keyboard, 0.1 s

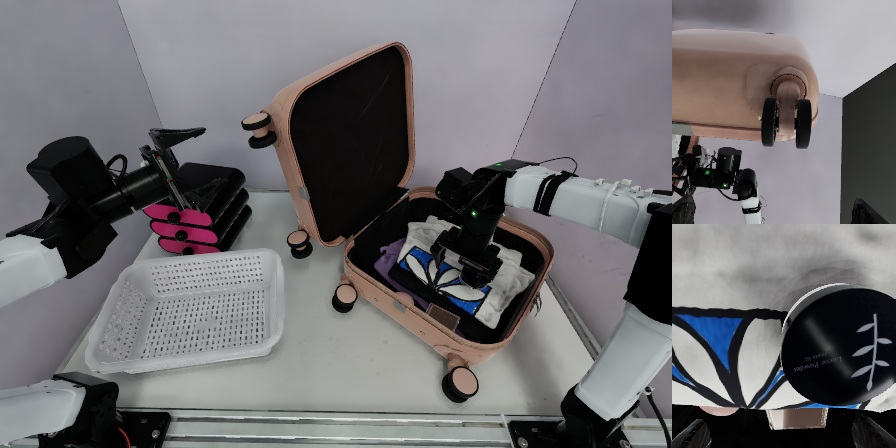R 273 533 455, -1 100 2, 78 2 -63, 78. L -211 280 491, 74 -10 66, -20 -98 8, 88. Camera 670, 1 66 75, 100 -2 0

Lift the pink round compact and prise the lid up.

R> a14 f2 s3 l1
